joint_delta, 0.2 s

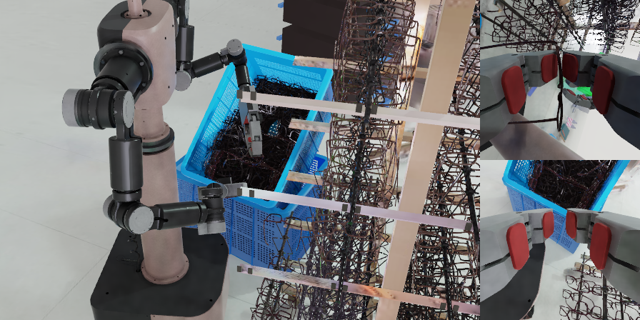R joints -89 69 -137 83 -107 42 -90, 279 -21 668, 5 80 -60, 99 4 13, 24. L joints -87 -104 81 -115 -43 98 -20, 354 134 720, 23 -80 -55, 16 -53 83, 10. Camera 448 -1503 1821, -8 82 -56, 100 10 0

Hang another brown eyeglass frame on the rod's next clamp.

R499501504500517511472501 L514501479528455477550499
